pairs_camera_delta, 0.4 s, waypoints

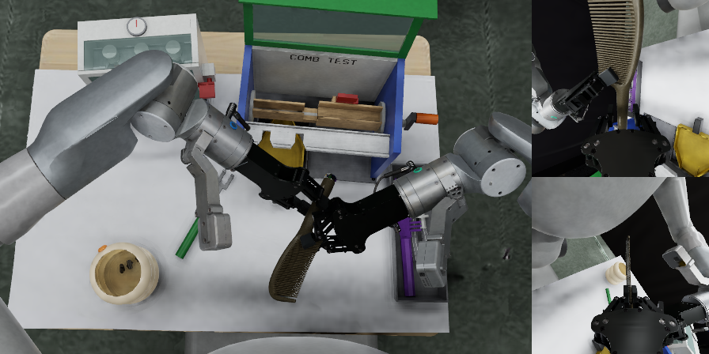R 62 90 741, -89 44 14, -44 -69 -57, 5. L 64 38 783, 74 52 43, -60 22 77, 32. Camera 1036, 0 -22 -98

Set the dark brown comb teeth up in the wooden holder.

R: position x=+0 y=+0 z=+0 grip=-5 | L: position x=-34 y=-23 z=-14 rotation rx=-1.9 ry=+0.7 rz=-4.9 grip=+1
